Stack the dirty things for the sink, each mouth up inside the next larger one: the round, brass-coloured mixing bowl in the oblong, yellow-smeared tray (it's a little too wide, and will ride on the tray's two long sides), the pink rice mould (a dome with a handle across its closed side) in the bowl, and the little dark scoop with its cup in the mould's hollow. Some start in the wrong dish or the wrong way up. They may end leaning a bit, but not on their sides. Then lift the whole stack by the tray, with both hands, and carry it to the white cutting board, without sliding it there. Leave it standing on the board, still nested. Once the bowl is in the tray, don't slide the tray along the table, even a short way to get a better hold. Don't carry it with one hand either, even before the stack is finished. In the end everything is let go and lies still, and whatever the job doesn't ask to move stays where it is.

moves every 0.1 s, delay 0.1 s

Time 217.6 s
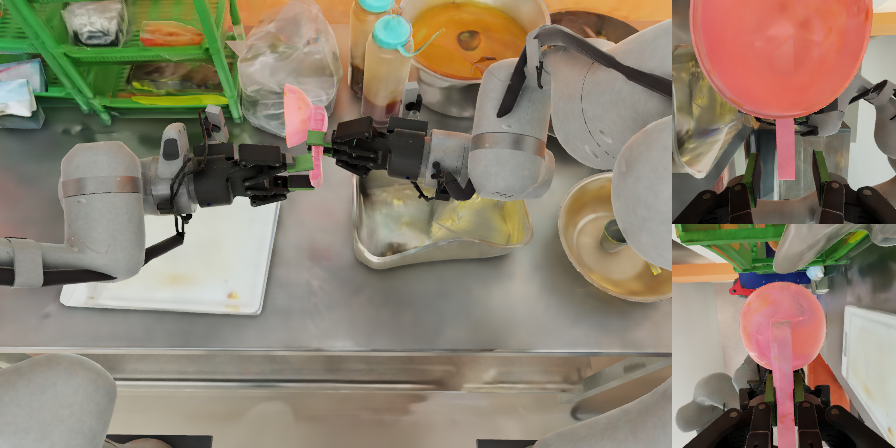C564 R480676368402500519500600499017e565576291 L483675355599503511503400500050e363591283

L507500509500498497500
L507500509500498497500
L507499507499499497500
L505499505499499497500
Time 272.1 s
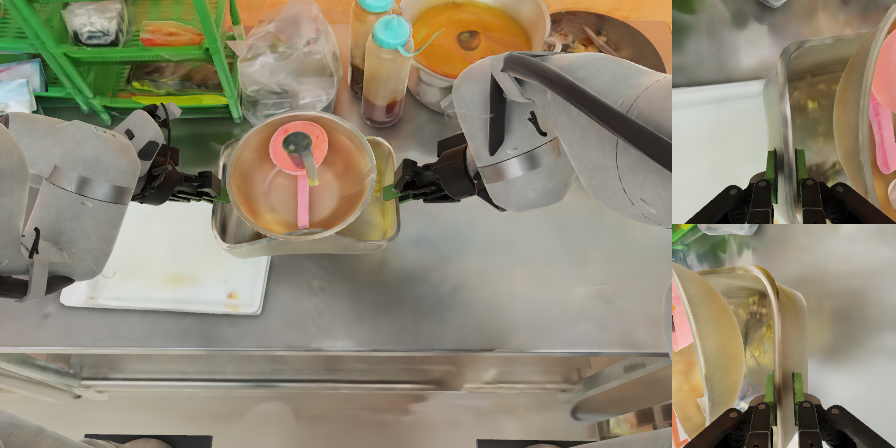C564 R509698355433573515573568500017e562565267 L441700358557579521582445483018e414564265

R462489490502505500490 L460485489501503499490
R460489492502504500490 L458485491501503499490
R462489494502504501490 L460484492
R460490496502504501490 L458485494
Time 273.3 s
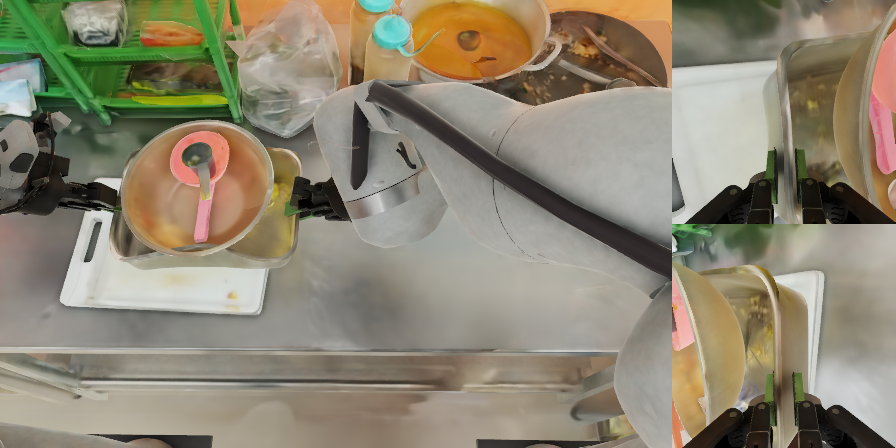C564 R470695348434572520573568498017e551567268 L402698353559578520580445479018e406564265

R460505499499505500490 L458497500499504500490
R463506499499505500490 L461498500499504500490
R469507500499505500490 L467498500499504500490
R475511501500504500490 L473502500499504501490
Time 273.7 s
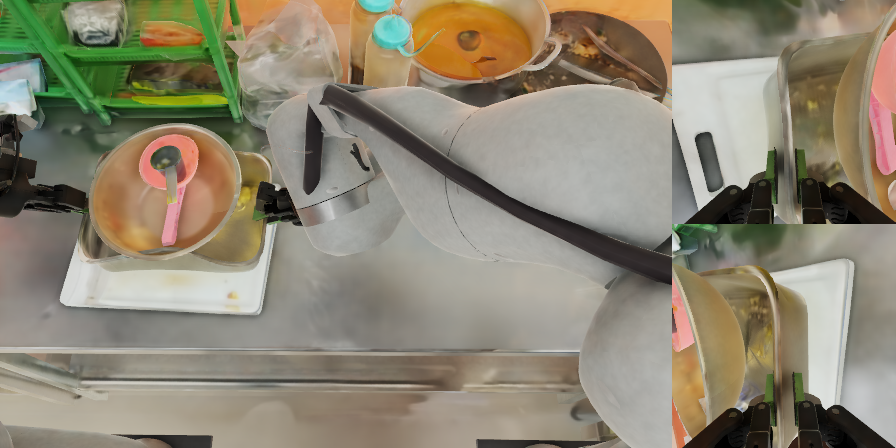C564 R458695346434572521573568496017e547570272 L390699353560578520580444478018e405566271

R482513502500503500490 L480505500498504501490
R487514502 L485506500498504500490
R490512503 L488505500498504500490
R494509503 L492502501499503499490
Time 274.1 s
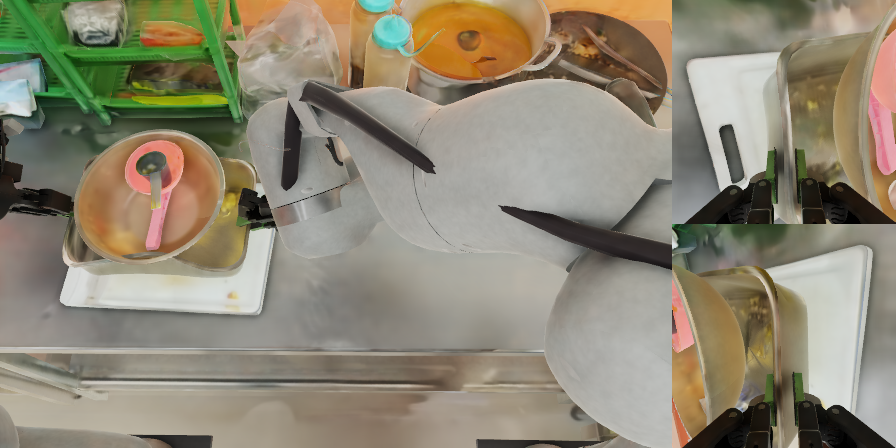C564 R453699345434572521572569494017e543572276 L385702353559579518580445477018e404567276

R497507504502502499490 L495501501
R500507505502502499490 L498501501
R501507505502502498490 L499502501
R502508505502502498490 L500503502
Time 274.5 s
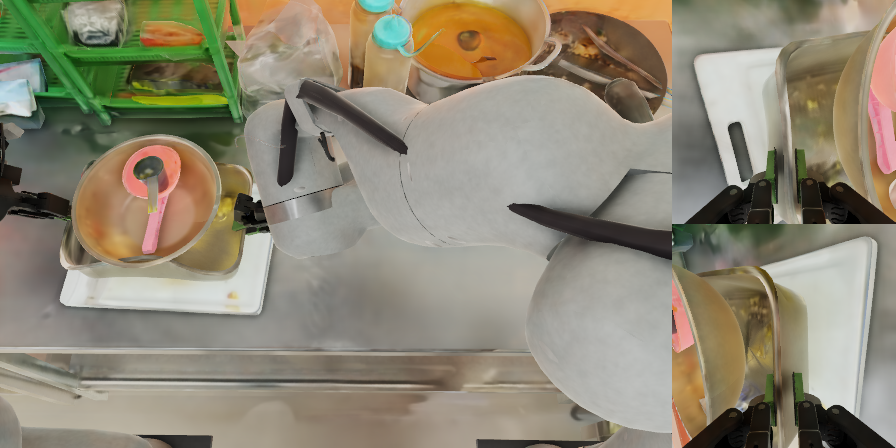C564 R451702345433572521572569493017e542574279 L384705352559579518581446477018e404569279

R502507505502502499490 L500502502
R502505505 L500499502
R503502506 L500496502
R503500506 L501494502
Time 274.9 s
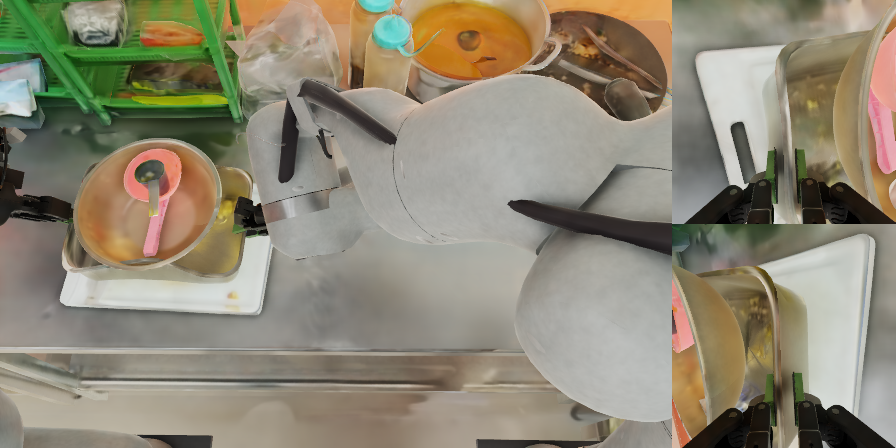C564 R451704345434572521572569493017e541575280 L383707352559579518580445477018e404569281

R503499506 L501493502
R504499505 L502494501
R504500504 L502494500
R504501502 L502496499
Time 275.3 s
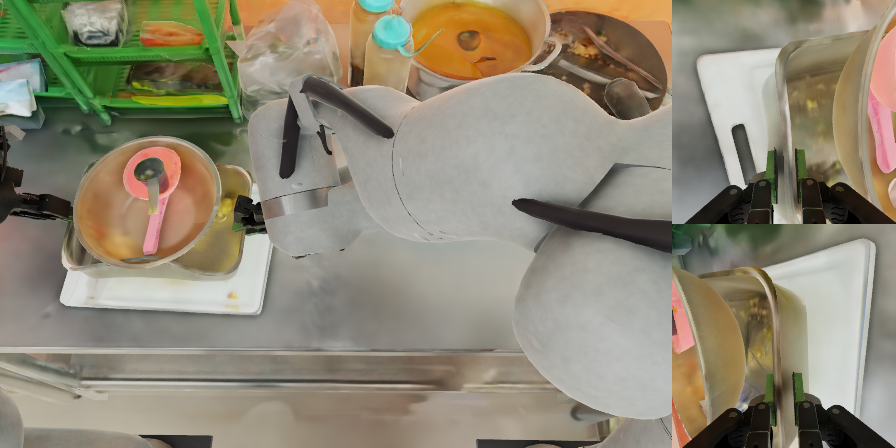C564 R451703346434571523572569493017e541575280 L383706353559578518580445476019e404570281

R503502500 L501497498
R503502499 L501498498
R502502499 L501498498
R502502498
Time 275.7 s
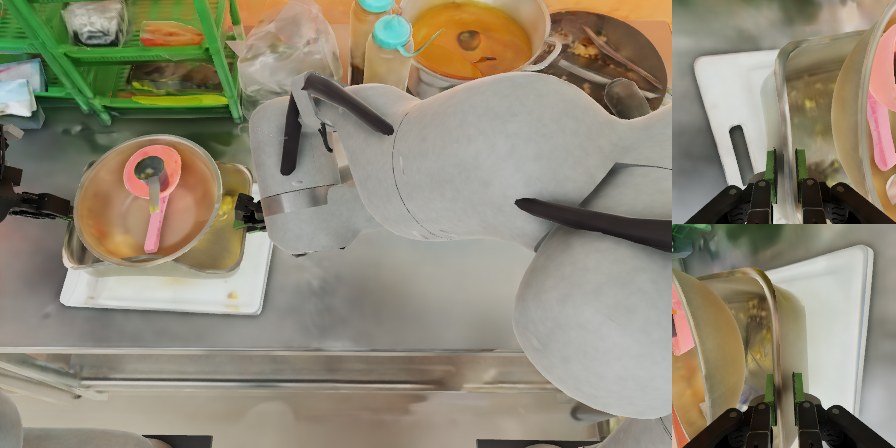C564 R451703347434572523572569493017e541575280 L384706353560578518579444476019e404570281

R502502498
R501502498
R501502498
R501502498
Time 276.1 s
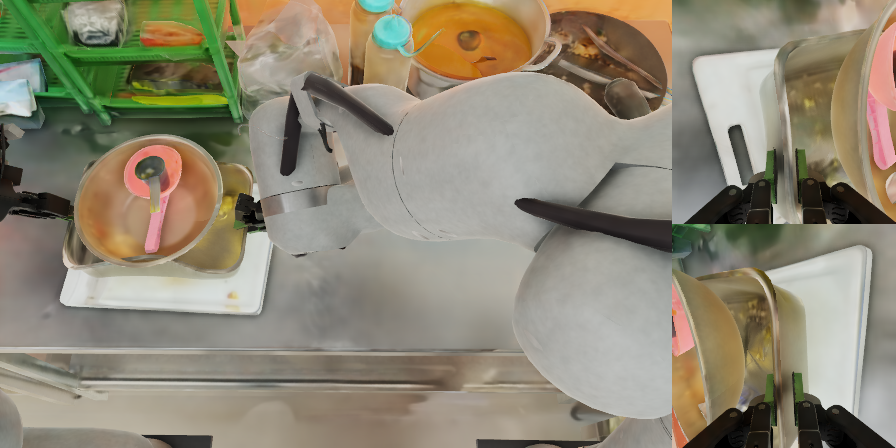C564 R452703347434572523573569493017e541575280 L384705353560578517579444476019e404570281

R501501499
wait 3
R501506499 L500505500
R501511499 L500510500
R501511499 L500510500
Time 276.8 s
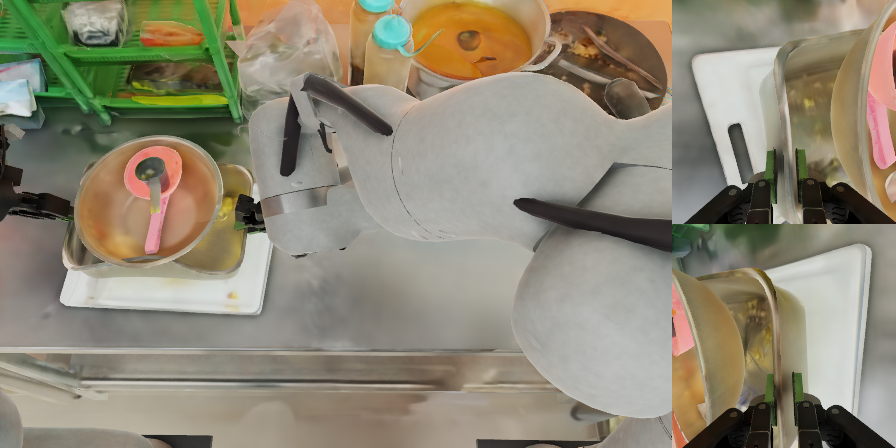C564 R452704346434572523573568493017e541575280 L384706353560578516579444476019e404570281

R500514500 L499514500
R499514501 L498516501
R498512502 L497516502
R497511503 L496516503
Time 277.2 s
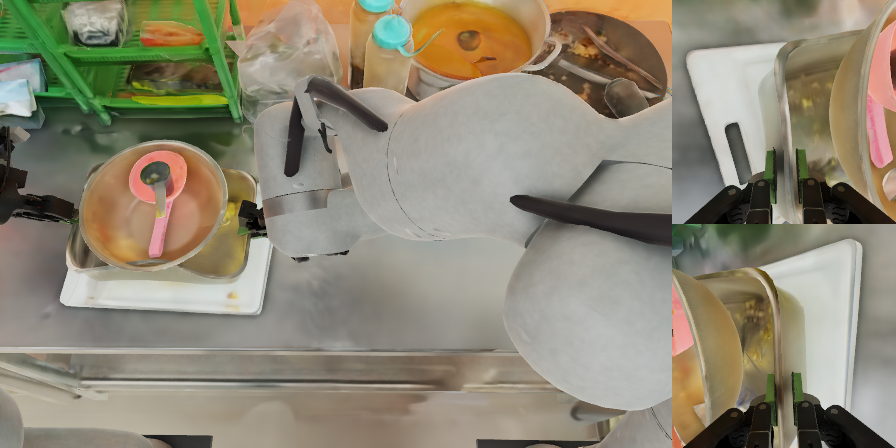C564 R453708345435573523574567493016e540576281 L385708352561578514579443476020e404570283

R496510504 L495517504503499501490
R496510504 L495517505503499501490
R495510505 L494518506503499501490
R495508505 L494516506503499501490
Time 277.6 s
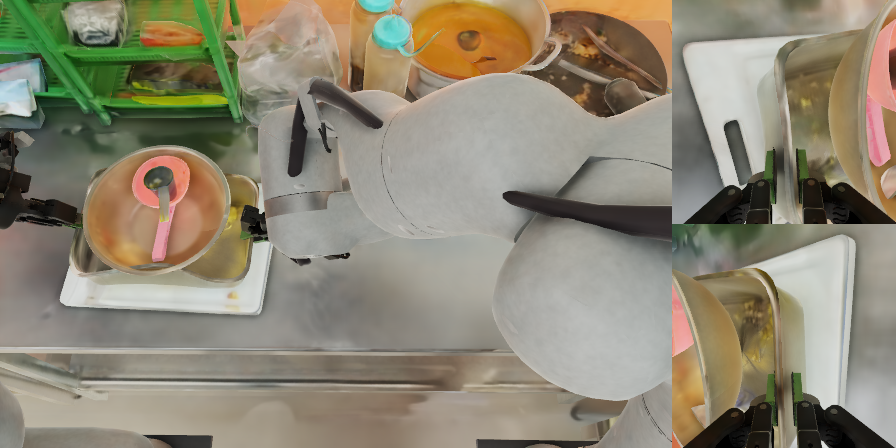C564 R453711345436573523574567493015e539577283 L385710351561578514579443477020e404571284

R495505505 L494513507504499502490
R495502505 L494511507504499502490
R495500505 L494509507504499502490
R495500504 L494509507504499502490
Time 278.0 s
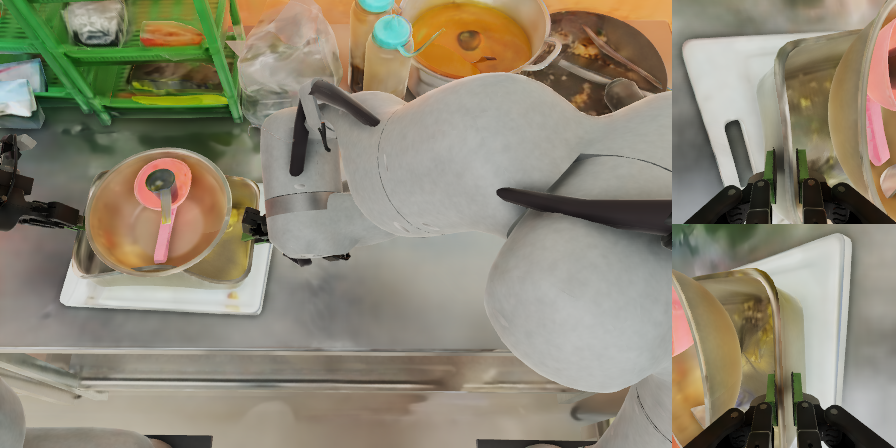C564 R453712345436573523574567493015e538578284 L385711351561578514579443477020e404572286

R495500504 L494509507504499502490
R494500503 L494509506503499502490
R494499501 L494508505502500502490
R495498499 L494506503
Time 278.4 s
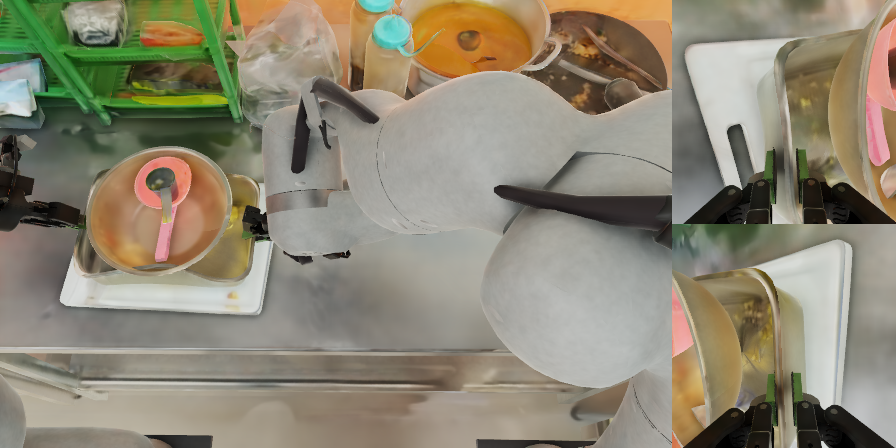C564 R453713347435573523574567494015e538579284 L385712352561578516579443476020e404572286

R496496499 L495504502
R497497498 L496503502
R498497499 L497502501
R499497499 L498502501
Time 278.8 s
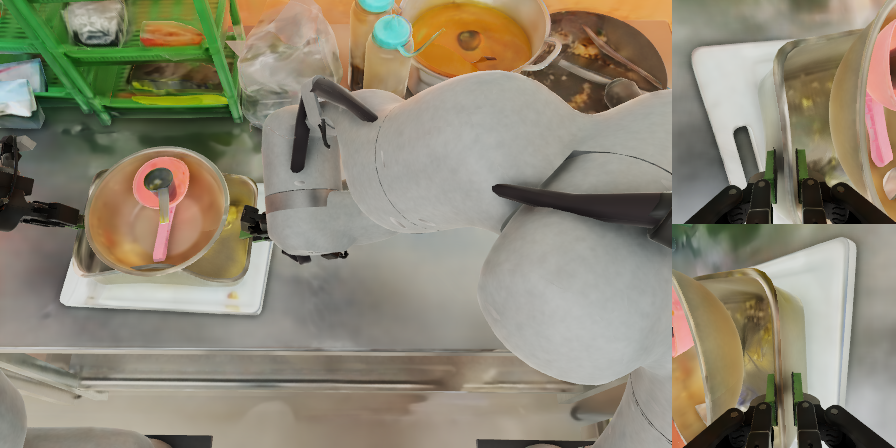C564 R452713346435572523573568494016e538579285 L384713353560578516579444475019e404573288

R500497499
R500497499
R500497500
R500497500
R501497500
R501498500 L500501499
R501499500 L500502499
R501499500500500500522 L500501499500499500519
R501500500500500500522 L500501499500499500519
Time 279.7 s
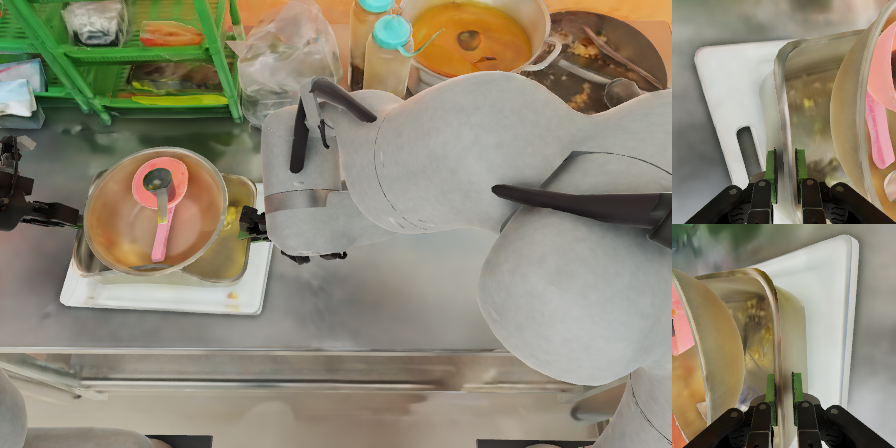C564 R452712346434572523573568493016e538579285 L383713353560578516579445475018e404573288

R501500500500500500522 L500501499500499500519
R502502497500499499514 L503501499500500499511
R503507492 L506501499
R503511490499498497500 L507501500
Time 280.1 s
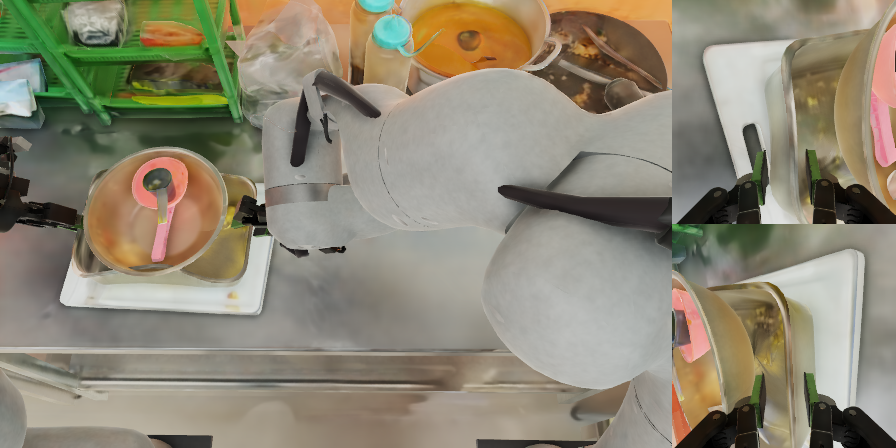C564 R451709349434571525571570492038e538578284 L382713353559579517580445475037e403573288

R503512489499498497500 L507501500
R503511490499498497500 L506501499
R502509492500498498500 L505501499
R501507496 L503501499
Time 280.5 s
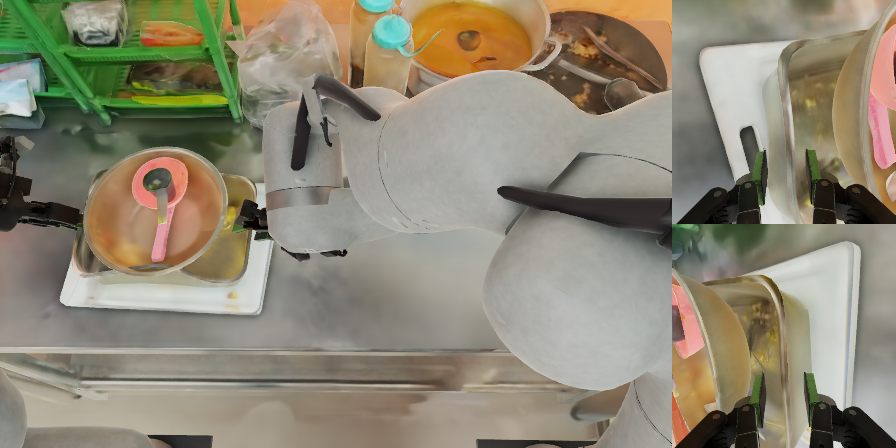C564 R452711346434571523572569492038e538578284 L383714353560578517580445475037e403573288

R500505499 L503500499
R500503501 L502500499
R504497500 L498494498
R508491499 L493489497
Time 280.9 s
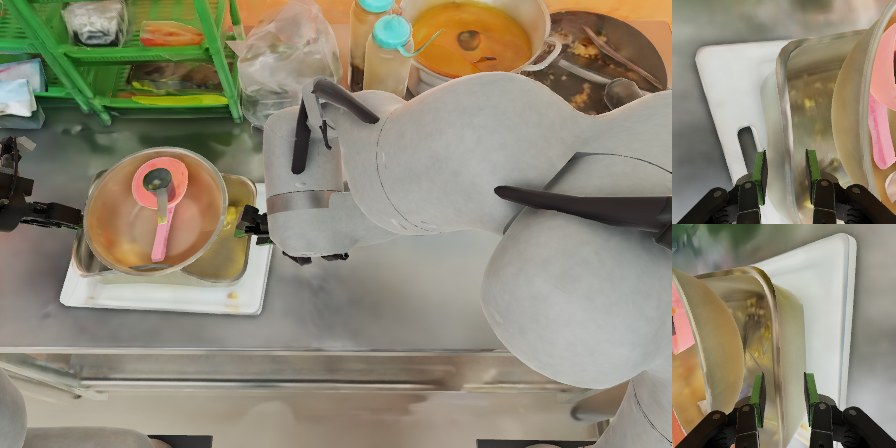C564 R452712346434572523573568493038e538578284 L383714353560578517579444475037e403573288

R512485497 L488483496
R516479496 L484477495
R519468494 L482467494
R522459493 L482458493
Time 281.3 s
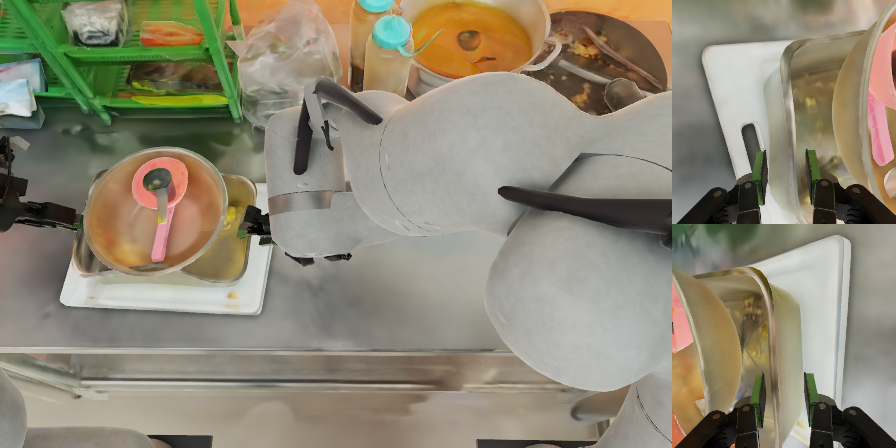C564 R455710345435573523573568494038e540576281 L380711352560578517579444475037e403572286

R524447491 L481446492
R526439489 L481438491
R524443489 L483441492
R522450488 L485449492
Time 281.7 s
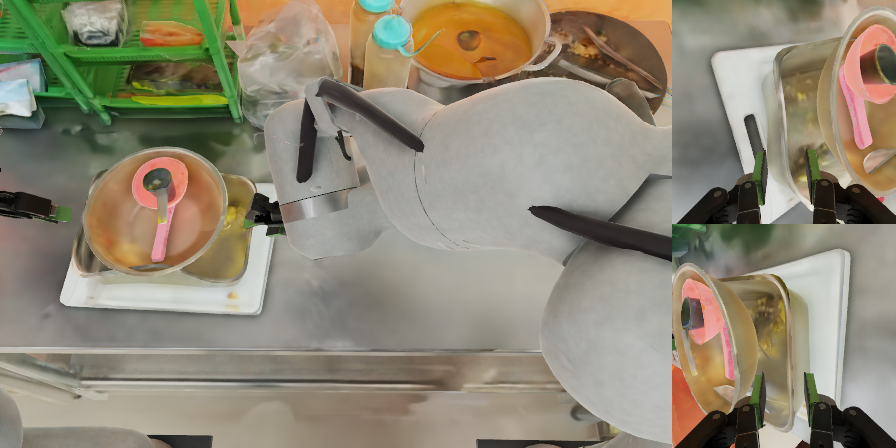C564 R459698345435573523573568494038e545571274 L376699352561578517579444474037e402569279

R517467489 L490465492
R512481490 L493479492
R508491492 L494489492497499501500
R505495495497499501500 L495493492497499501500
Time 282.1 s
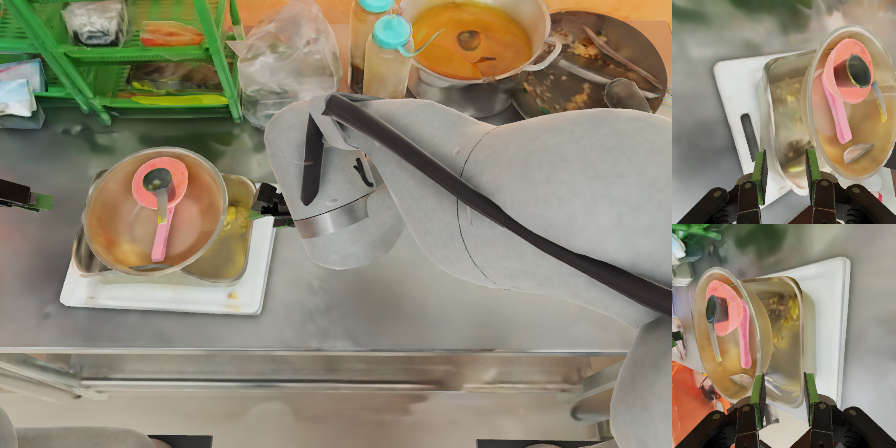C564 R463691343436573525574567494038e549567265 L374692352561577518579444474037e402567273

R503495497497499501500 L495493492497499502500
R502494497 L496492494
R502494497 L497492497
R502494497 L499494499
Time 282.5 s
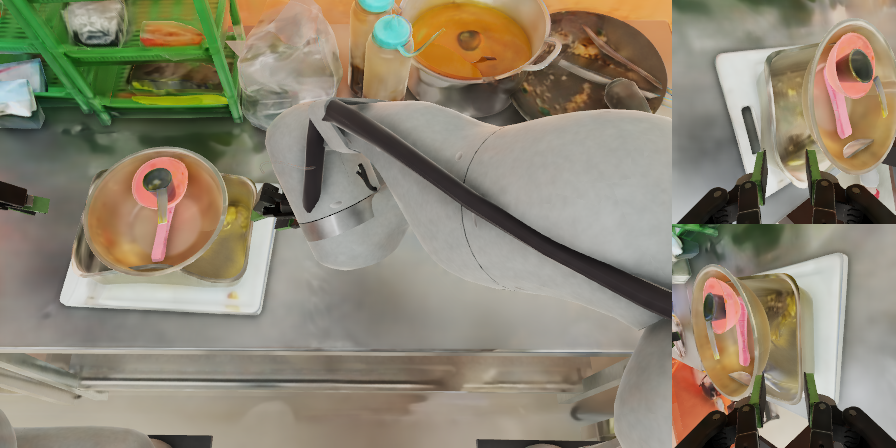C564 R463691343435573523573567493038e550566265 L373691350560578517580445476037e402566272

R502495498 L500497499
R501496498 L502501499
R500498499 L503503498
L503503499
